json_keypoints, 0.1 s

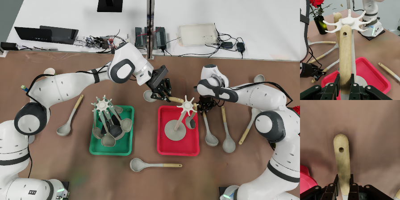R 517 -381 20, -49 -9 -87, 17 -99 0, 21. L 458 -113 354, -40 -66 -64, -83 56 -5, 20. Camera 25 -16 1267, 42 0 -91, 4 -100 2
{"right": {"points": [576.4, -370.6, 124.1, 513.8, -360.9, 20.2, 520.7, -401.2, 20.4]}, "left": {"points": [506.4, -33.8, 429.9, 441.5, -101.7, 352.5, 475.1, -124.2, 354.6]}}

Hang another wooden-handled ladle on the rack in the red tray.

{"right": {"points": [576.4, -370.4, 124.1, 515.5, -370.9, 20.3, 518.9, -391.0, 20.3]}, "left": {"points": [505.7, -32.3, 427.2, 448.9, -105.4, 350.1, 465.7, -116.7, 351.1]}}
